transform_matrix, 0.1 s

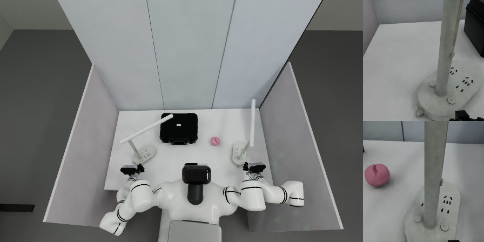R 289 -386 66, 70 10 -70, 14 -99 0, 0. L 279 360 61, 74 -4 -67, -5 -100 1, 0. Camera -150 47 1473, 49 1 -87, 0 -100 -1
right matrix: 0.695 0.143 0.704 0.289 0.103 -0.990 0.099 -0.386 0.711 0.004 -0.703 0.066; gripper: 0.000
left matrix: 0.674 -0.048 0.737 0.279 -0.028 -0.999 -0.039 0.360 0.738 0.006 -0.675 0.061; gripper: 0.000

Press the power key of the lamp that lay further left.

right matrix: 0.699 0.141 0.701 0.298 0.102 -0.990 0.098 -0.385 0.707 0.003 -0.707 0.063
left matrix: 0.662 -0.056 0.748 0.308 -0.034 -0.998 -0.045 0.357 0.749 0.005 -0.663 0.057
